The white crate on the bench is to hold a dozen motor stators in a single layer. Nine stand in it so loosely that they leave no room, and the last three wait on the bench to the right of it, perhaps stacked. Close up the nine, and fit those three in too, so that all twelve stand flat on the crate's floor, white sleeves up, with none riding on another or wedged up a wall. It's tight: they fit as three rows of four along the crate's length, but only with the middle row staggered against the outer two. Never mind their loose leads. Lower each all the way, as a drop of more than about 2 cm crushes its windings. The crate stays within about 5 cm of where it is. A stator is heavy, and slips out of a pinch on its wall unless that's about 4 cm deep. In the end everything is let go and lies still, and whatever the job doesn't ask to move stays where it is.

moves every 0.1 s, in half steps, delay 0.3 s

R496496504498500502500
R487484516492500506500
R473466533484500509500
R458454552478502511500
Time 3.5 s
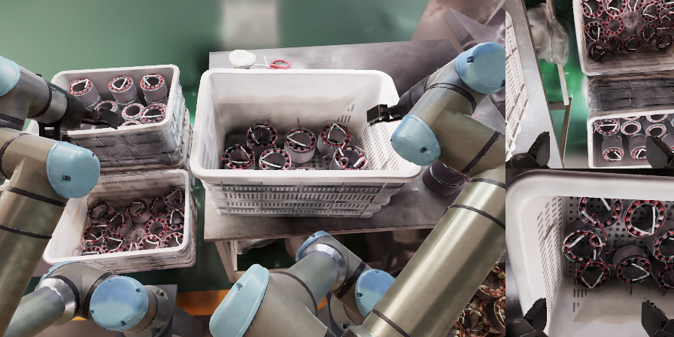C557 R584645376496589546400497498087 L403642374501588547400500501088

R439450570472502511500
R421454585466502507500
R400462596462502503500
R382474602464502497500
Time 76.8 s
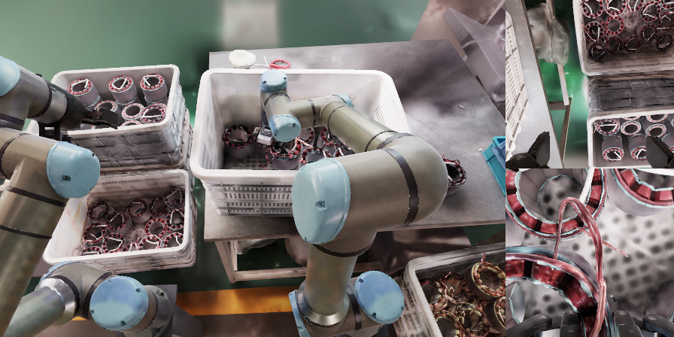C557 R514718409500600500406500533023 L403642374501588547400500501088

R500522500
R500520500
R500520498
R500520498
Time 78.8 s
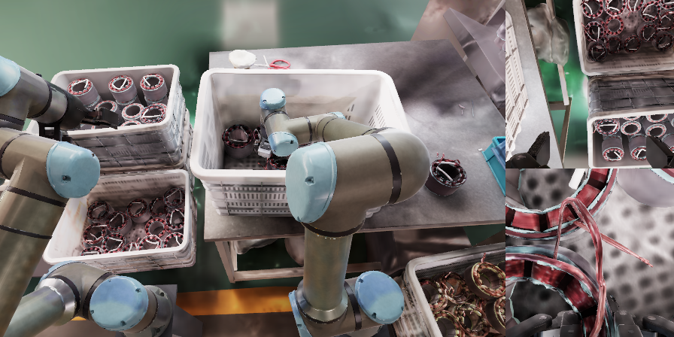C557 R514735409500600500406500533023 L403642374501588547400500501088

R500510498
R500510500
R500508498
R500508500
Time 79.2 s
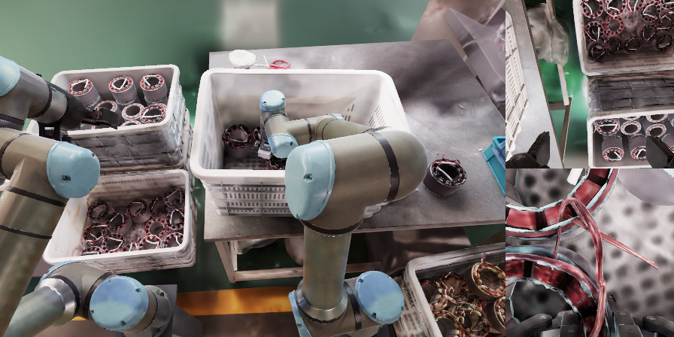C557 R514737409500600500406500533023 L403642374501588547400500501088

R500506498
R500506500
R500506498
R500506500
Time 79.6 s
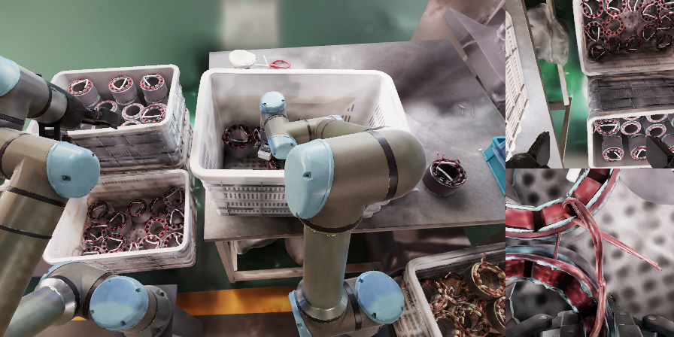C557 R514738409500600500406500533023 L403642374501588547400500501088

R500506500
R500506500
R500506500
R500506498
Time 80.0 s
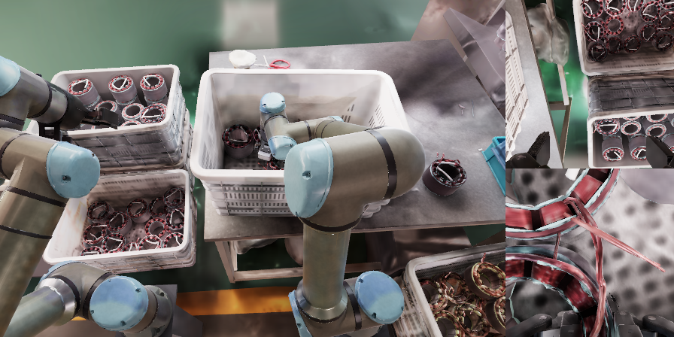C557 R514739409500600500406500533023 L403642374501588547400500501088

R500506498
R500504498
R500504500
R500506500
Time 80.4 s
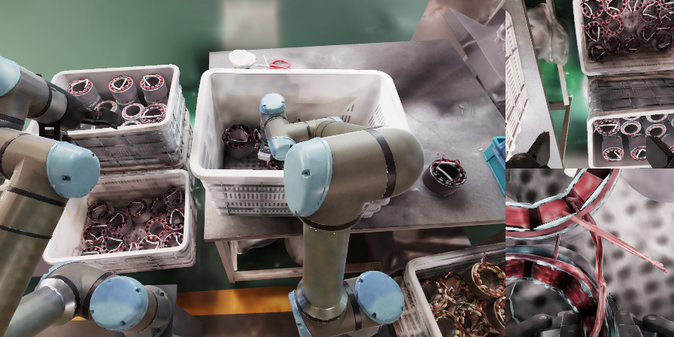C557 R514740409500600500406500533023 L403642374501588547400500501088

R500506500
R500506498
R500500500
hold
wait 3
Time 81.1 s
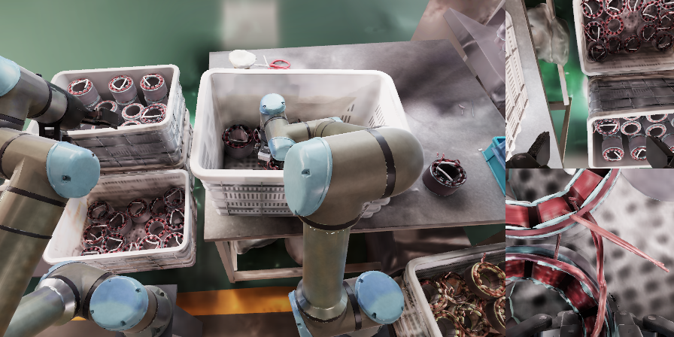C557 R514740409500600500406500533023 L403642374501588547400500501088

R500500500500500500514
R500500500500500500510
R500500500500500500510
hold
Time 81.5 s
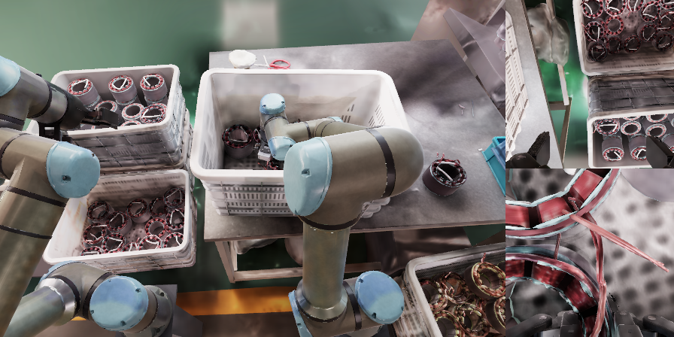C557 R514740409500600500406500533023 L403642374501588547400500501088

hold
hold
hold
hold
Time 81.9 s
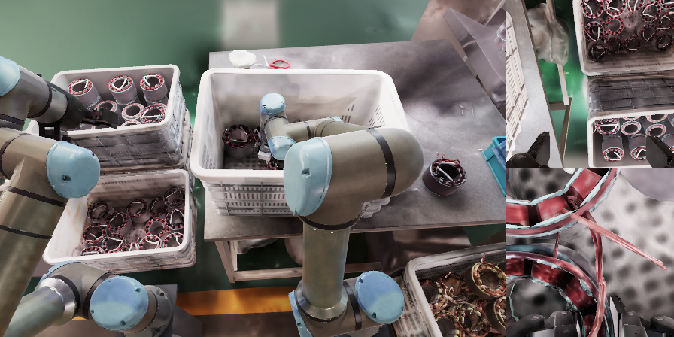C557 R514740409500600500406500533033 L403642374501588547400500501088

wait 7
R504490494
R510478490
R512480488
R510490492
R508500492
R508500494
R506500496
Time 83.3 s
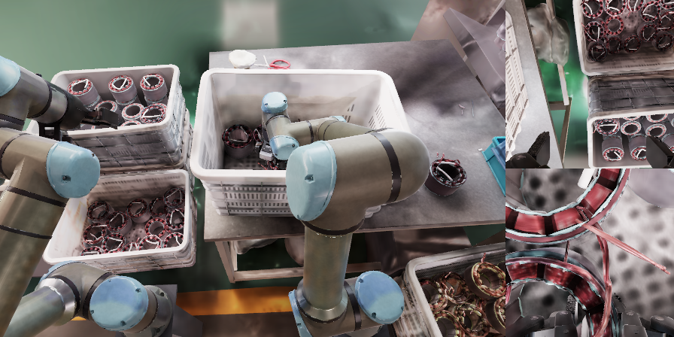C557 R516737407500600500406500533034 L403642374501588547400500501088

R506500496
R506498498
R504498498
R500500502
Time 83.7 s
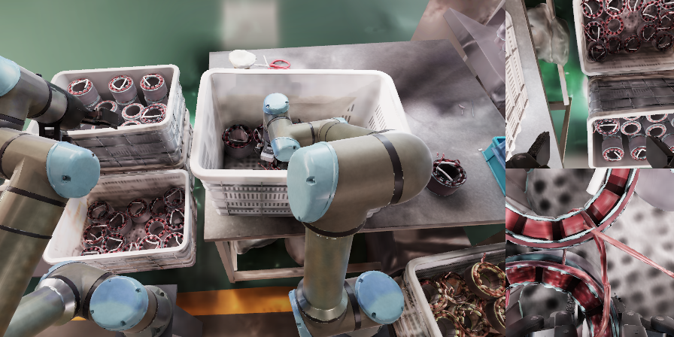C557 R516737406500600500405500533034 L403642374501588547400500501088

R496500506
R498484506
R498472504
R500444502
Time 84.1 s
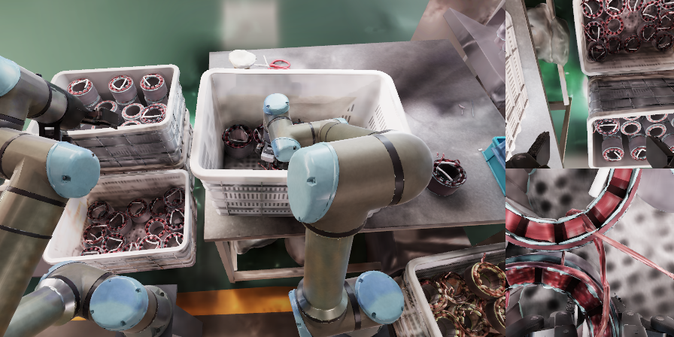C557 R517737406500600500405500533034 L403642374501588547400500501088

R500428502
R500400502502498502500
R500388502502496504500
R512378500502494506500
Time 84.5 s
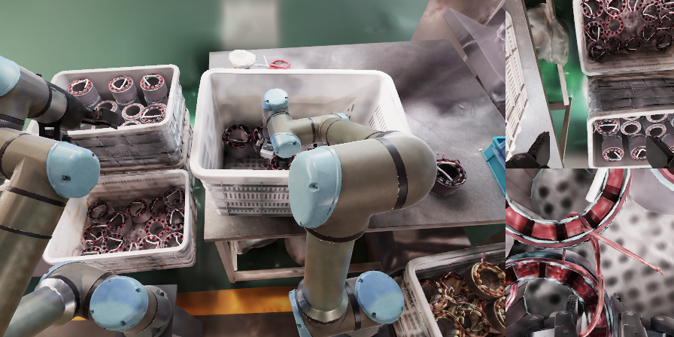C557 R516731406500600500406500533034 L403642374501588547400500501088

R524378499502494506500
R550386494502494508500
R564394492502496508500
R582404489500496506510
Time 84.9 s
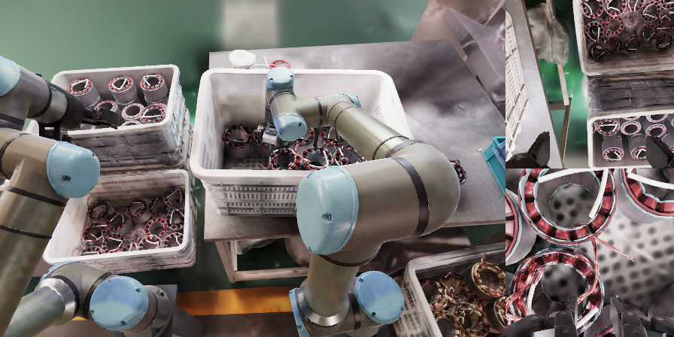C557 R518711406498600500405498530034 L403642374501588547400500501088

R584408489502494506510
R591412487502494506509
R591412487502494508500
R591412487502494506500
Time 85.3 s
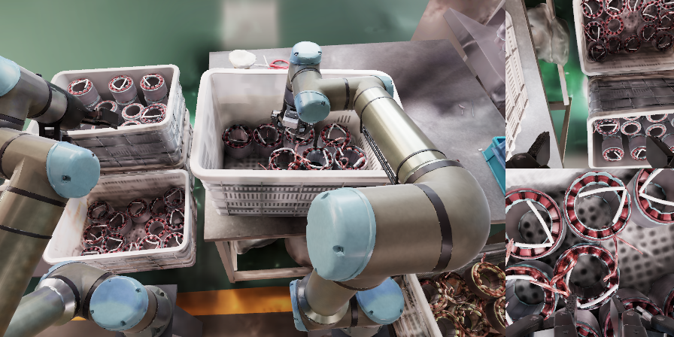C557 R530692404493600500404493527039 L403642374501588547400500501088

R589412487502494506500
R589412485502494506500
R591412485502496506500
R591412485502496506500
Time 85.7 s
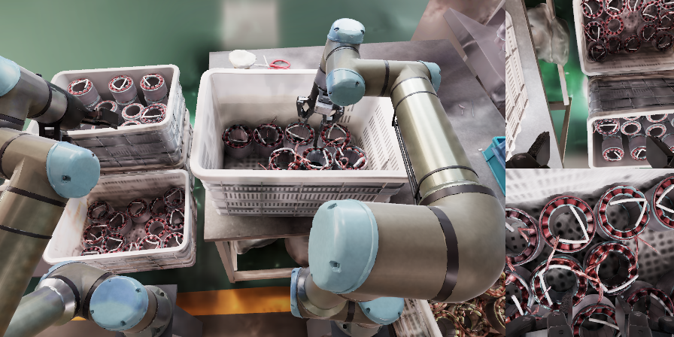C557 R547677401489599500403489524043 L403642374501588547400500501088

R591412487502496506500
R591412487500494506500
R591412487502494506500
R589414487502494506500
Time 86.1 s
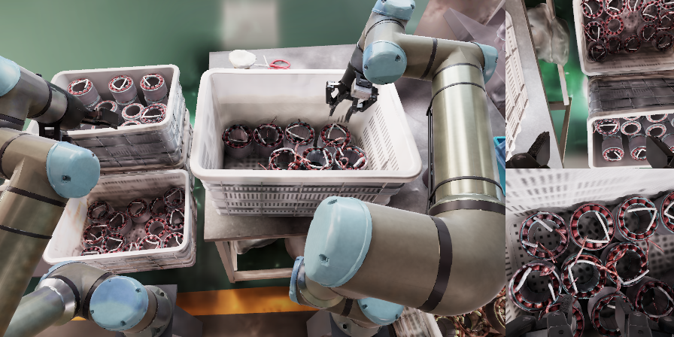C557 R563661399485599501403485521043 L403642374501588547400500501088

R591416487502494506500
R591416487500494506500
R591416487500494506500
R572432489500494508500
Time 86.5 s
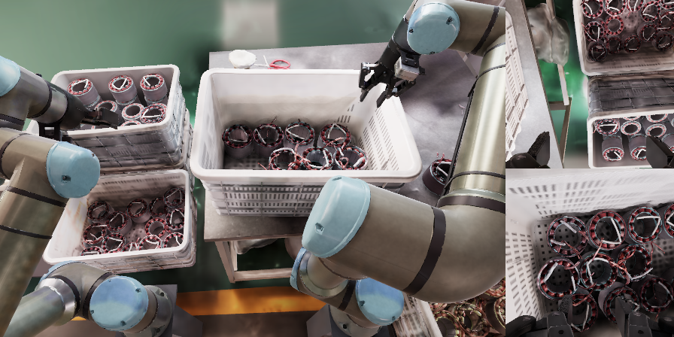C557 R580645396481598501403481517043 L403642374501588547400500501088

R556448492502494506500
R528474497
R512488500
hold
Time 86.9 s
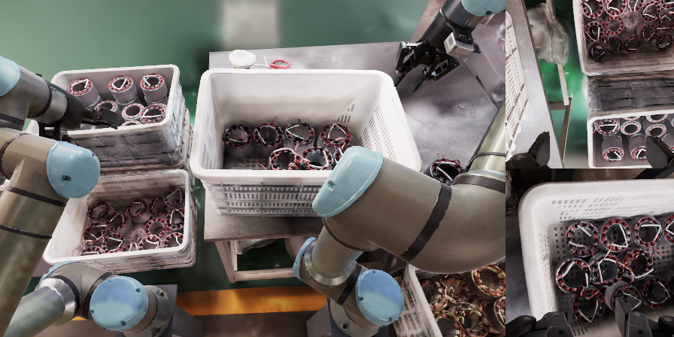C557 R595631393477597500404477513043 L403642374501588547400500501088

hold
R506506504
R526526513502494500500
R553554524504486496500
R581584531506478494500
R603610534508474490500
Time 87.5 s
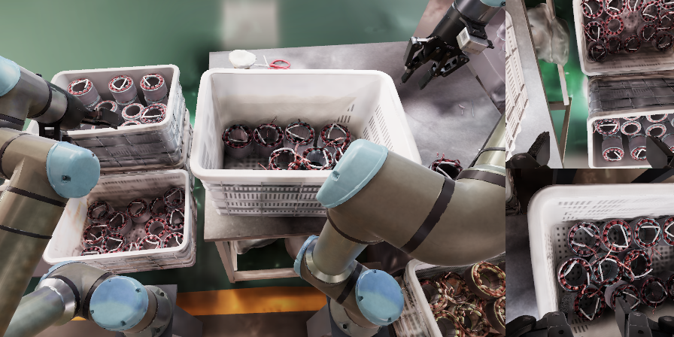C557 R598629394476597500404476512043 L403642374501588547400500501088

R621634531508468490500
R631652523508464488500
R634666511506460488500
R632674497506460488500
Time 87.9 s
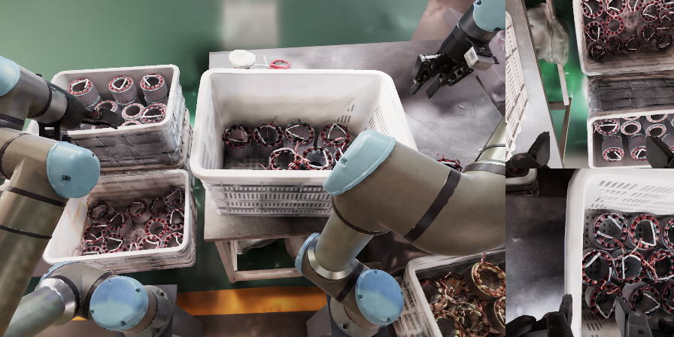C557 R613645399480598501402480497043 L403642374501588547400500501088

R625678481505458486500
R613678464505458486500
R598670454503458486500
R584658445502462488500
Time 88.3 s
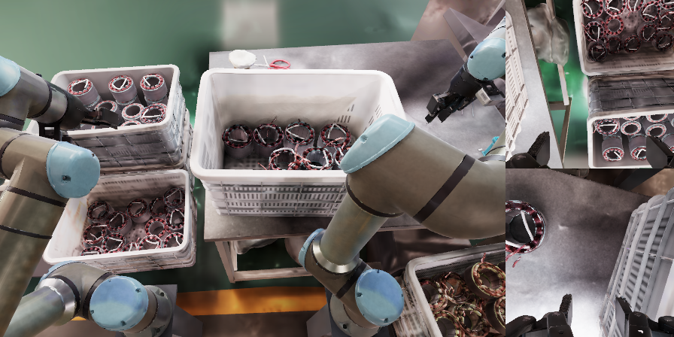C557 R637675401487599502405488472043 L403642374501588547400500501088

R568640443500464490500
R552622442498470492500
R536598447498474492500
R524572457498482494500
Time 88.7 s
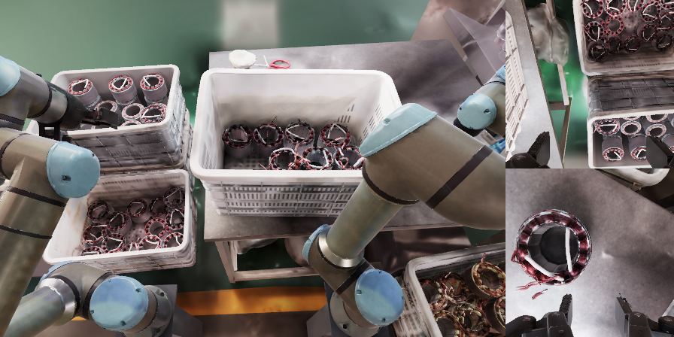C557 R655706392495600502415497448043 L403642374501588547400500501088

R515542473498488496500
R506518488
R502506496
hold
